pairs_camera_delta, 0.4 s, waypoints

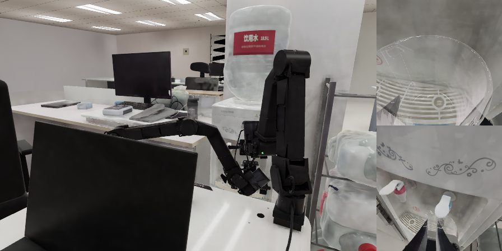R 247 92 919, 17 11 98, 98 2 -18, 10. L 272 254 1009, 31 12 94, 94 10 -32, 73. Camera 374, 0 -97 -25

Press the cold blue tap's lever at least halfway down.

R: position x=+4 y=-16 z=+1 rotation rx=+3.6 ry=+1.3 rz=+0.9 grip=-1 | L: position x=-11 y=-1 z=+6 rotation rx=-0.1 ry=+0.0 rz=-0.2 grip=-12
